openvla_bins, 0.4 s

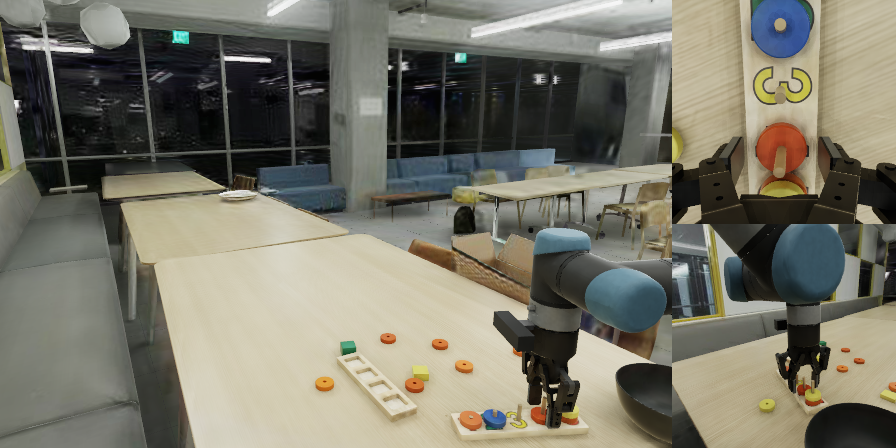R 348 307 737, 1 97 23, -6 -23 97, 52. Camera 509, -1 -97 -23

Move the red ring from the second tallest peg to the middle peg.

128 129 128 128 127 128 35
